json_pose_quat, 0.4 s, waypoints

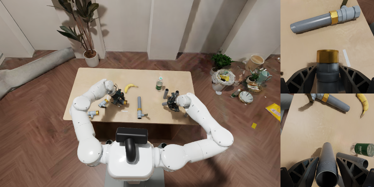R 474 -259 166, 35 33 -88, 87 24 44, 33. L 512 134 70, -5 -46 -89, -98 18 -4, 40. Camera -153 -35 1273, 54 1 -84, 6 -100 2
{"right": {"position": [0.474, -0.259, 0.166], "rotation": [0.049, 0.566, 0.786, 0.244], "gripper": 0.033}, "left": {"position": [0.512, 0.134, 0.070], "rotation": [0.169, 0.617, -0.750, 0.167], "gripper": 0.040}}

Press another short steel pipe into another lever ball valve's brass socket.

{"right": {"position": [0.444, -0.182, 0.189], "rotation": [0.073, 0.410, 0.820, 0.393], "gripper": 0.017}, "left": {"position": [0.497, 0.121, 0.108], "rotation": [0.187, 0.584, -0.760, 0.214], "gripper": 0.022}}
